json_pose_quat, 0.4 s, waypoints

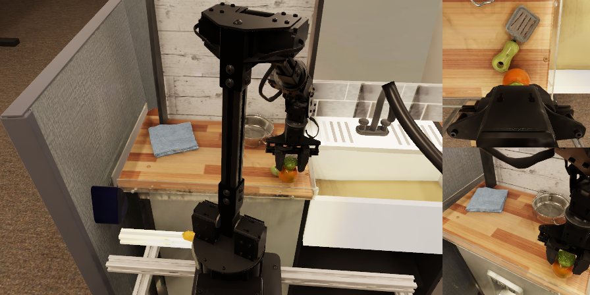R 227 -103 55, 0 1 -100, -1 -100 -1, 29. Camera -325 -19 523, 78 7 -62, 8 -100 -1
{"arm": {"position": [0.227, -0.103, 0.055], "rotation": [0.004, -1.000, 0.003, 0.001], "gripper": 0.029}}

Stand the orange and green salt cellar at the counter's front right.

{"arm": {"position": [0.220, -0.105, 0.039], "rotation": [0.007, -1.000, 0.005, 0.009], "gripper": 0.019}}
